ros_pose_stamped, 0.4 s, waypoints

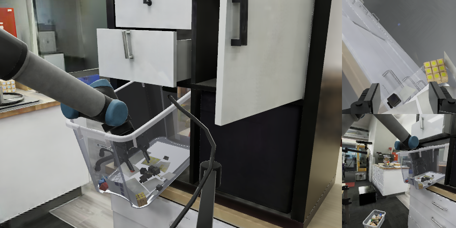R 659 -40 98, 0 -60 -80, -70 58 -43, 47. Camera -113 -741 570, 77 57 -28, 59 -80 0
pose: {position: {x: 0.6592, y: -0.0402, z: 0.0983}, orientation: {x: 0.357, y: -0.879, z: 0.291, w: 0.121}}
gripper: {position: 0.0469}

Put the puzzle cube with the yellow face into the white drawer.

pose: {position: {x: 0.6582, y: -0.0424, z: 0.0641}, orientation: {x: 0.355, y: -0.887, z: 0.211, w: 0.205}}
gripper: {position: 0.0473}
